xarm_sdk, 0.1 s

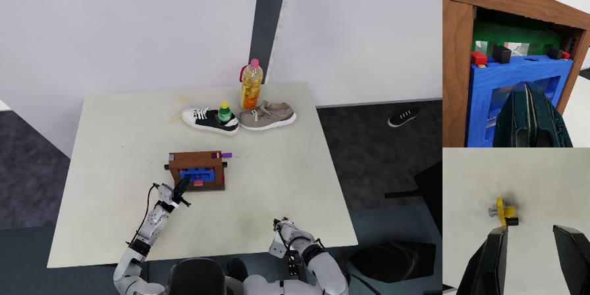R 215 -276 65, 30 -10 -95, 43 90 4, 34. L 380 60 160, 78 -61 15, -63 -76 17, 0. Camera 36 -40 1035, 47 -3 -88, -5 -100 1
right.set_servo_cartesian([214.7, -275.6, 65.2, 177.5, 18.2, 153.4])
right.set_gripper_position(356)
left.set_servo_cartesian([380.1, 59.6, 160.3, 49.7, -77.0, 91.4])
left.set_gripper_position(0)

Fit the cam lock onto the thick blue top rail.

right.set_servo_cartesian([205.0, -286.2, 56.9, 180.1, 17.6, 154.8])
right.set_gripper_position(368)
left.set_servo_cartesian([380.1, 59.5, 160.2, 49.7, -77.0, 91.4])
